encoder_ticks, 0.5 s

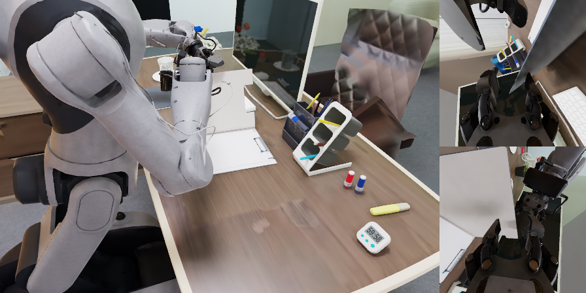R joints -53 -77 26 -107 -148 -40 0, 325 213 249, 30 88 -37, 12 35 93, 51. L joints 75 -32 -75 -90 140 -1 65, 406 240 239, 26 -90 -35, -10 34 -94, 51. Camera 51 -771 675, 27 76 -59, 94 -35 -1
1448,1174,2344,825,367,1590,2046,51,2901,1680,1194,1020,3636,2037,2782,51

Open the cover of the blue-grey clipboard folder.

1430,1261,2357,766,377,1593,2027,15,2852,1671,1213,1113,3654,2071,2850,50
